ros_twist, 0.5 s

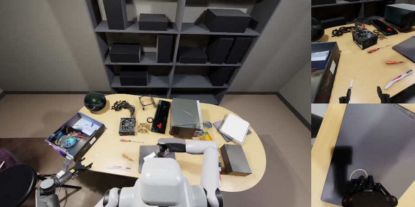R 317 -25 31, 0 1 -100, 92 38 0, 13. L 268 527 148, 72 -41 -56, -51 -86 -2, 70. Camera -67 59 1172, 67 -5 -74, -3 -100 3

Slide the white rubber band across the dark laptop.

right_twist: {linear: {x: 0.001, y: 0.001, z: -0.010}, angular: {x: 0.00, y: 0.00, z: 0.00}}
right_gripper: {position: 0.013}
left_twist: {linear: {x: 0.000, y: 0.000, z: 0.000}, angular: {x: 0.00, y: 0.00, z: 0.00}}
left_gripper: {position: 0.070}
